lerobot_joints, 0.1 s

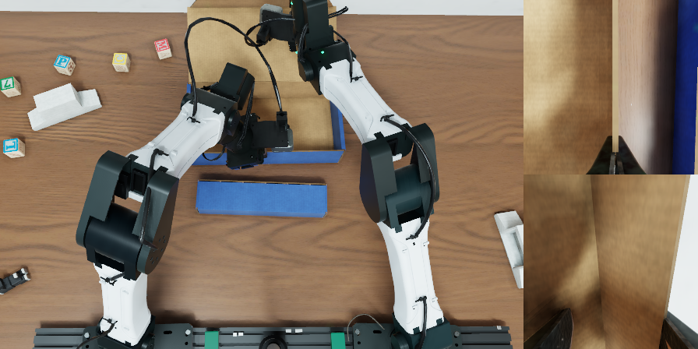R joints 20 142 119 -7 15 -81, 658 -64 151, 88 2 -48, 48 2 88, 49. L joints -24 119 83 -42 25 64, 368 20 57, 1 -47 -88, -100 -3 1, 2. Camera 40 41 903, 32 -2 -95, 0 -100 2
{"right_j1.pos": 20.4, "right_j2.pos": 141.8, "right_j3.pos": 119.2, "right_j4.pos": -6.9, "right_j5.pos": 15.1, "right_j6.pos": -80.8, "right_grip.pos": 53, "left_j1.pos": -23.9, "left_j2.pos": 118.5, "left_j3.pos": 83.0, "left_j4.pos": -42.1, "left_j5.pos": 25.1, "left_j6.pos": 63.5, "left_grip.pos": 3}

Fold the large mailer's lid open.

{"right_j1.pos": 20.7, "right_j2.pos": 137.2, "right_j3.pos": 115.3, "right_j4.pos": -7.4, "right_j5.pos": 15.0, "right_j6.pos": -80.9, "right_grip.pos": 64, "left_j1.pos": -23.7, "left_j2.pos": 118.6, "left_j3.pos": 82.8, "left_j4.pos": -41.2, "left_j5.pos": 24.4, "left_j6.pos": 63.3, "left_grip.pos": 0}
